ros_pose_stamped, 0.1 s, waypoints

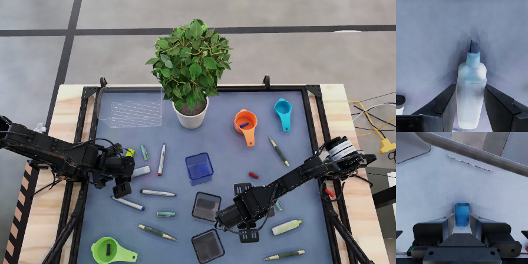R -149 -131 15, 0 1 -100, 100 6 0, 25. L 1 267 19, 11 -32 -94, 96 29 1, 24. Camera -295 29 1035, 41 -1 -91, -1 -100 1
right_pose: {position: {x: -0.1487, y: -0.1305, z: 0.0150}, orientation: {x: -0.686, y: -0.728, z: -0.001, w: 0.002}}
right_gripper: {position: 0.0247}
left_pose: {position: {x: 0.0015, y: 0.2673, z: 0.0190}, orientation: {x: 0.587, y: 0.791, z: -0.098, w: 0.141}}
left_gripper: {position: 0.0240}

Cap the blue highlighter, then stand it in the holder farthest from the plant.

right_pose: {position: {x: -0.1483, y: -0.1214, z: 0.0532}, orientation: {x: -0.748, y: -0.661, z: -0.020, w: 0.049}}
right_gripper: {position: 0.0000}
left_pose: {position: {x: -0.0086, y: 0.2568, z: 0.0588}, orientation: {x: 0.522, y: 0.826, z: -0.140, w: 0.159}}
left_gripper: {position: 0.0000}
